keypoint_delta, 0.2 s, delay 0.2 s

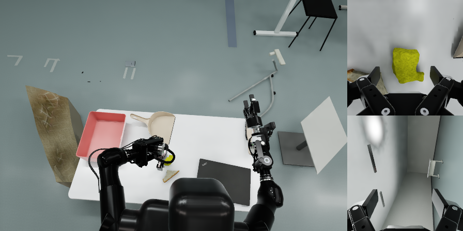R 407 921 631, -13 -23 96, 0 97 24, 87. L -33 1237 393, 14 99 8, 21 -11 97, 87. Camera 1278, 1 87 49, 100 -2 0

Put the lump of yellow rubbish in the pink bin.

L500511499499501500499501500
